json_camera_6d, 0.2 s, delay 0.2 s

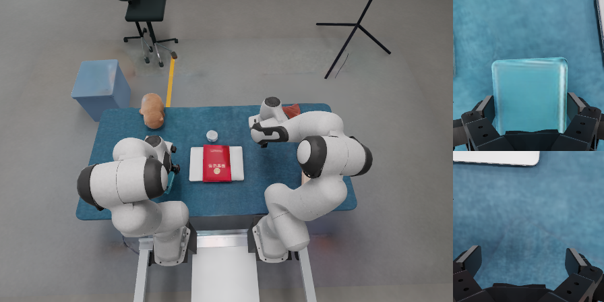R 195 -64 1316, -1 46 89, -5 -89 46, 85. L -312 109 1275, -1 46 89, 98 17 -7, 71. Camera 1253, 1 -46 -89
{"right": {"position": [0.195, -0.064, 1.316], "rotation": [-0.999, 0.041, -0.036, -0.053, -0.888, 0.458], "gripper": 0.085}, "left": {"position": [-0.312, 0.109, 1.275], "rotation": [0.187, -0.872, 0.453, 0.982, 0.173, -0.074], "gripper": 0.071}}

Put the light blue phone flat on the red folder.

{"right": {"position": [0.195, -0.064, 1.316], "rotation": [-0.998, 0.041, -0.036, -0.053, -0.888, 0.457], "gripper": 0.085}, "left": {"position": [-0.265, 0.090, 1.280], "rotation": [0.187, -0.872, 0.453, 0.982, 0.172, -0.074], "gripper": 0.031}}
